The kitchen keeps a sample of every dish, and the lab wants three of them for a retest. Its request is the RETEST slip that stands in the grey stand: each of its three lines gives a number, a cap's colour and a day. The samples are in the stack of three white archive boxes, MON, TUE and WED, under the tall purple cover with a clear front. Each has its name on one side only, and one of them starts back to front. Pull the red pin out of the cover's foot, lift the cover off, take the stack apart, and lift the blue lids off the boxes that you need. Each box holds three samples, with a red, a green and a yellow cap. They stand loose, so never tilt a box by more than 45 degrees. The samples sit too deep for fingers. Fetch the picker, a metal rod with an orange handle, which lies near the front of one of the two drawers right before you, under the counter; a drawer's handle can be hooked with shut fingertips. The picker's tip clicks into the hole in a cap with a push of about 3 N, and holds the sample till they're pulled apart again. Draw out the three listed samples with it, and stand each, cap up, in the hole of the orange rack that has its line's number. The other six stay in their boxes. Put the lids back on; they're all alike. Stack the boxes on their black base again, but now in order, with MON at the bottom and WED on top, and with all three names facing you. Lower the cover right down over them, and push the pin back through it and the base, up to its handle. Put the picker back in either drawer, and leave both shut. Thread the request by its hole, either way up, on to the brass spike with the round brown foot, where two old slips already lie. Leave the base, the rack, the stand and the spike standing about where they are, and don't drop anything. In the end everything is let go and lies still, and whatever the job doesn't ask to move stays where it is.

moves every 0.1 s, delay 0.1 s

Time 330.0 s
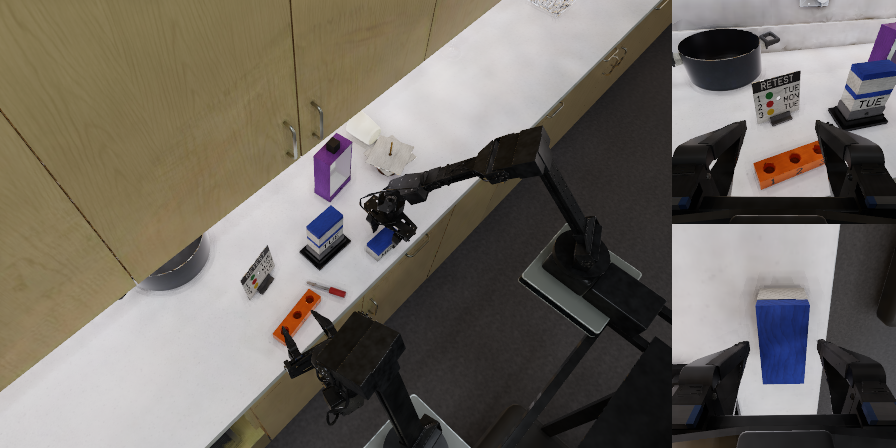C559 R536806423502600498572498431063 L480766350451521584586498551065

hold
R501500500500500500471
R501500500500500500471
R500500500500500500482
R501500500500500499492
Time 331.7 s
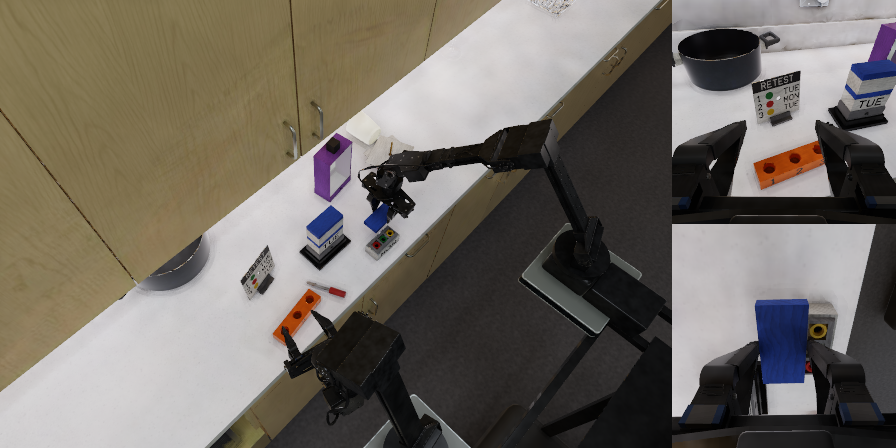C559 R534797443499600500573501432043 L480766350451521584586498551065

R511536552498501497490
R508548526
R504544507
R502533501
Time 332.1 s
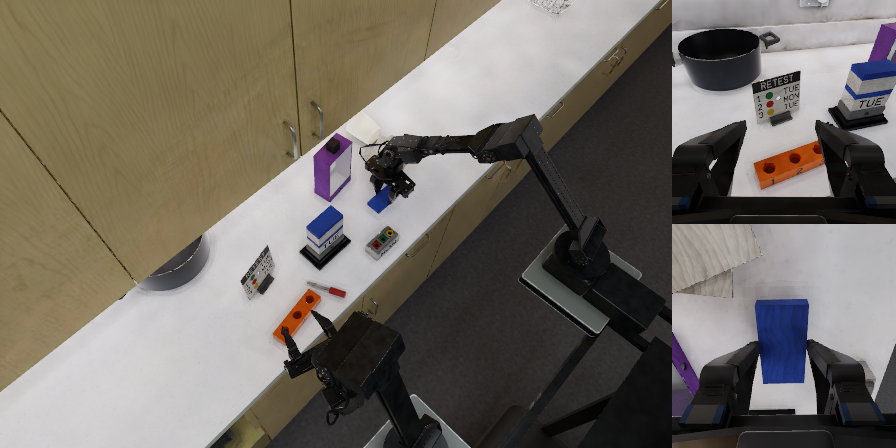C559 R537809457501600498572498431043 L480766350451521584586498551065

R502519501
R502511501
R502507501
R503507500
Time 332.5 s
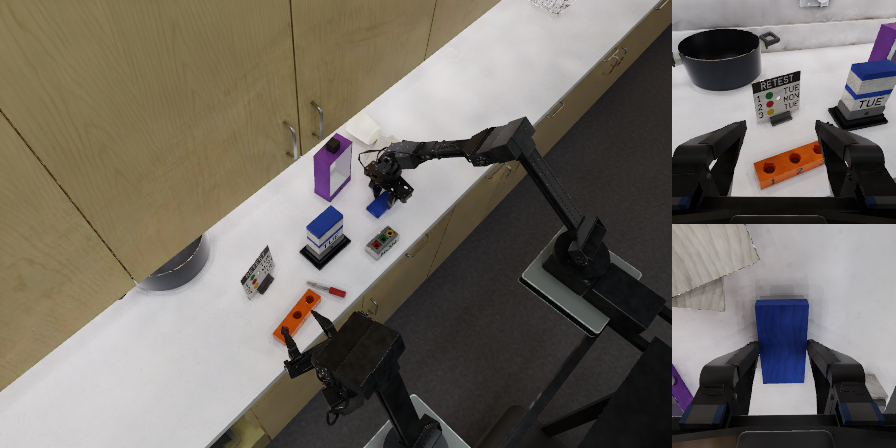C559 R537812457501600499572498431043 L480766350451521584586498551065

R503507500500500499522
R504506500499500499522
R503505500500500499516
R502503500
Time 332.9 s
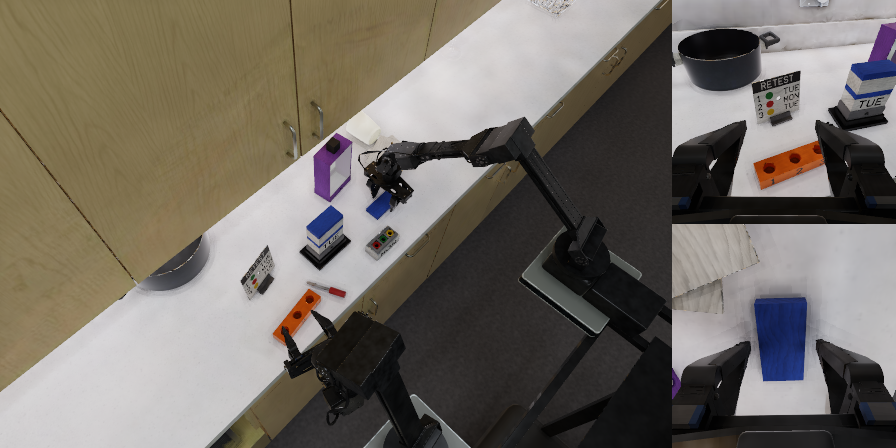C559 R537813457501600498573498431063 L480766350451521584586498551065

R501491500
R499480501
R486459491497501503500
R473439482496501506500
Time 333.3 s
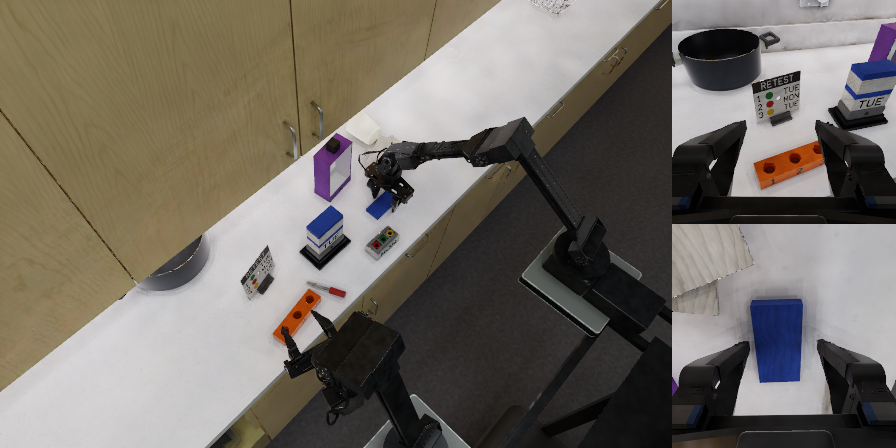C559 R538810456503600496572495431063 L480766350451521584586498551065

R461427473495500509500
R456423467494499510500
R453427462493500510500
R451430460492501510500
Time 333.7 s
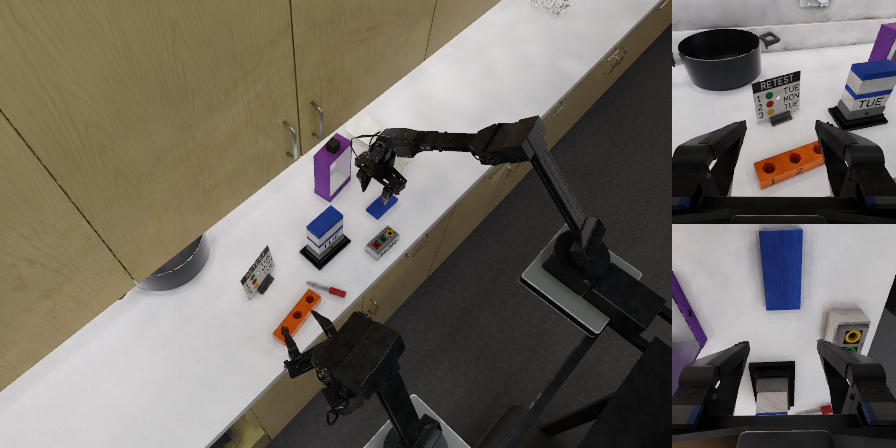C559 R525789446494599488572496431063 L480766350451521584586498551065

R446442454490501512500
R442451450490500513500
R440468448489500513500
R441485446489500512500
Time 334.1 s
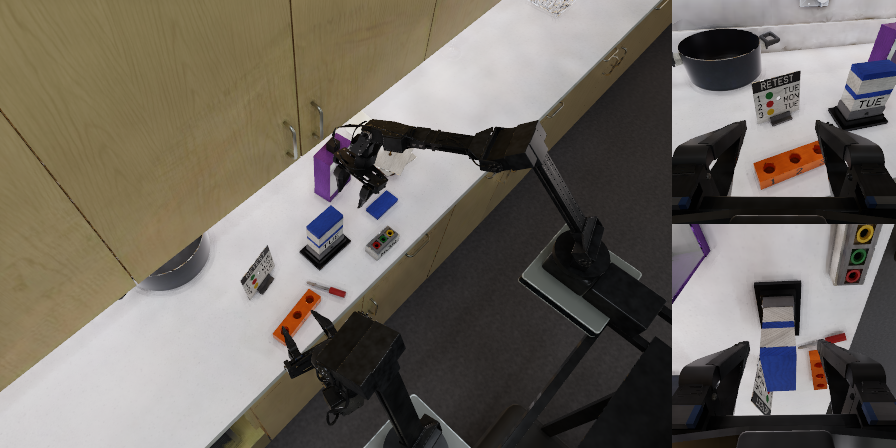C559 R505773431480595477571498430063 L480766350451521584586498551065

R460504460491500508500
R476512476495500505500
R489509491498501502500
R495502498
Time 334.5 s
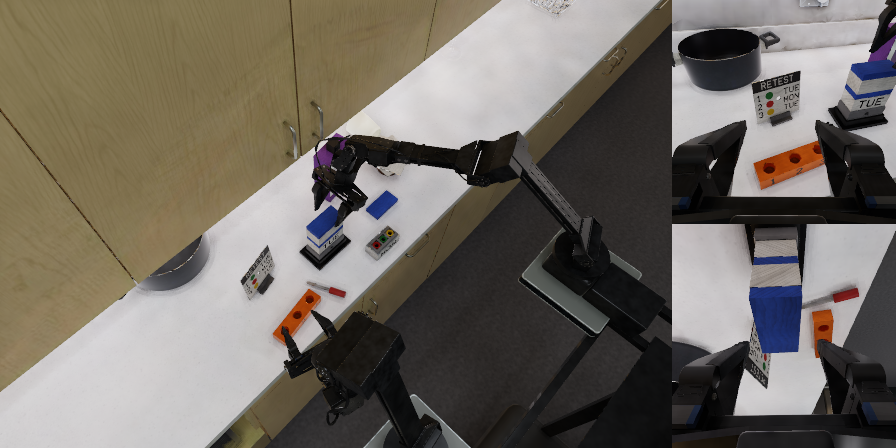C559 R495777421474592470572498430063 L480766350451521584586498551065

R497497499
R497496499
R497496499
R497497498
R498497498
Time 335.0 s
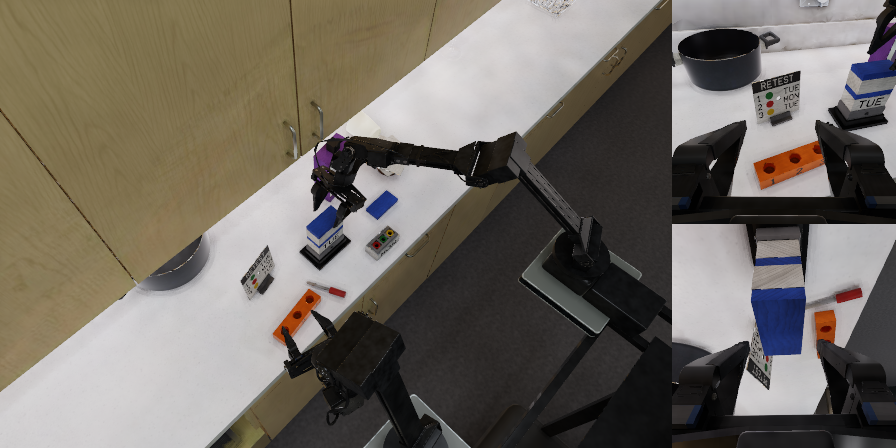C559 R495776421474592470571498430063 L480766350451521584586498551065

R498497499
R499499498
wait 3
R499506500500498500500
R499512501500497500500
R499521501
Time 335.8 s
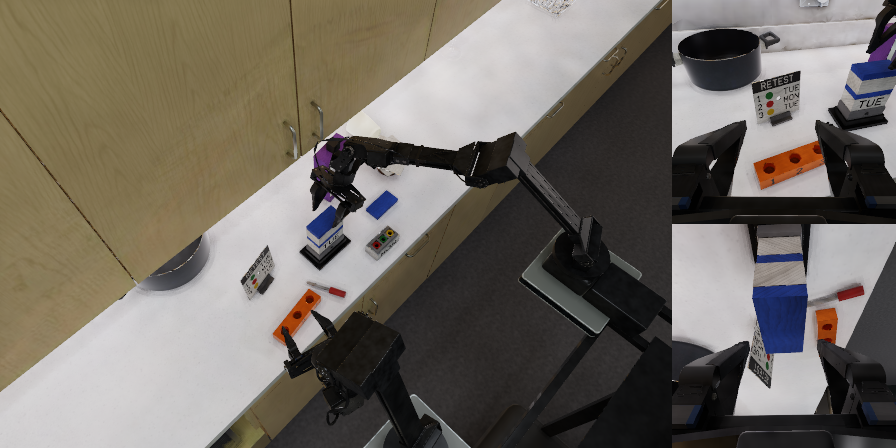C559 R494777421474592470572498431063 L480766350451521584586498551065

R500526501
R501526502
R502523501
R503517501
